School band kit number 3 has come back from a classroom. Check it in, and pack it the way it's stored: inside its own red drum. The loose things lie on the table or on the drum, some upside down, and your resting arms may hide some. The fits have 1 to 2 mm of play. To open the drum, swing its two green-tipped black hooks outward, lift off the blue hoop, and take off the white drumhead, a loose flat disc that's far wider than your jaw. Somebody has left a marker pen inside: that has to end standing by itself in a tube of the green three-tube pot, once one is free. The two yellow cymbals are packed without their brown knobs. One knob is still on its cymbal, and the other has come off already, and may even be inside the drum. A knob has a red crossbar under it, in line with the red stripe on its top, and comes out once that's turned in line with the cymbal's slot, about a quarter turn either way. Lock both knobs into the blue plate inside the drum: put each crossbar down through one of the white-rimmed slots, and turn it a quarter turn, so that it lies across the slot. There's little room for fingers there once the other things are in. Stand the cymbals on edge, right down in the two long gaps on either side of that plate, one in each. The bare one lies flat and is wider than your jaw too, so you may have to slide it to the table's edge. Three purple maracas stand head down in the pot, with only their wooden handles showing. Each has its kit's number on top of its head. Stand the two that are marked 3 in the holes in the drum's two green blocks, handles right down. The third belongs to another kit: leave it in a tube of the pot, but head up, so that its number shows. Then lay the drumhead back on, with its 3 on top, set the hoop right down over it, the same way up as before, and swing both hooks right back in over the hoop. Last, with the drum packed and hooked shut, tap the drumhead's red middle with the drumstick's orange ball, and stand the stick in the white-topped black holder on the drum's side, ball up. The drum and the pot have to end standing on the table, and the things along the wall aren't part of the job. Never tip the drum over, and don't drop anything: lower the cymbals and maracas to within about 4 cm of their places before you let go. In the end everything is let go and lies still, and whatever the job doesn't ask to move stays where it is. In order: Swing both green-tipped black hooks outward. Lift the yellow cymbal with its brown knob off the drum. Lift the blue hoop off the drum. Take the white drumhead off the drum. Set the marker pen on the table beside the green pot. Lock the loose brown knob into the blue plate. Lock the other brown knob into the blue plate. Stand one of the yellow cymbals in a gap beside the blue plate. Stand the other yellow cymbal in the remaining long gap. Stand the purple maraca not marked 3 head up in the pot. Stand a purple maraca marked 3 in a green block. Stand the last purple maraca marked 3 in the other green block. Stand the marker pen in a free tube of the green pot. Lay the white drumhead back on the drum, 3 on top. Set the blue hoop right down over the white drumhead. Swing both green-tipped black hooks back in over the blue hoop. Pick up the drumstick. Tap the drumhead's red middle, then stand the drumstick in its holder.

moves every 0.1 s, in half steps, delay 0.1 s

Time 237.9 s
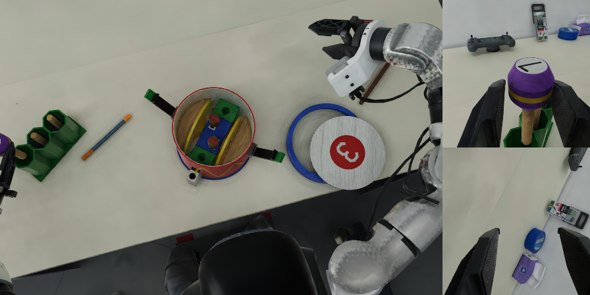C577 R538680339437566540445425536049e578654278 L407687294515509598599498485035e433670218

L486560509
L491572502494502501490
L496570499496502501490
L501560496
L504548499
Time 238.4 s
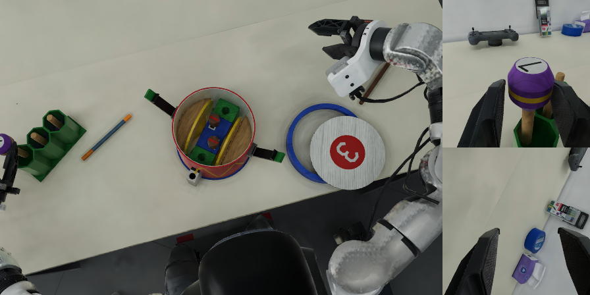C577 R538680339437566540445425536049e578654278 L404697295515508599599497485035e434680225

L504538499495504503490
L506534501
L506530499
L508528500
L510526502
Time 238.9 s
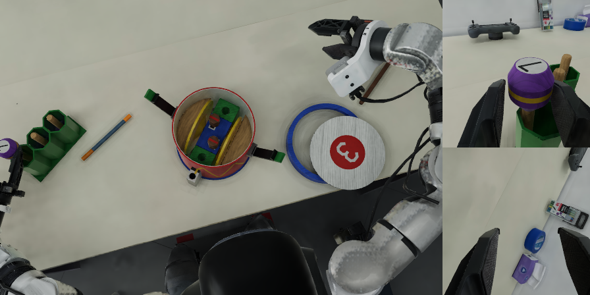C577 R538680339437566540445425536049e578654278 L404703295515509599599498486035e437686231

L510526502
L510526502
L508524500
L510524500494504501490
L510522500494504499490
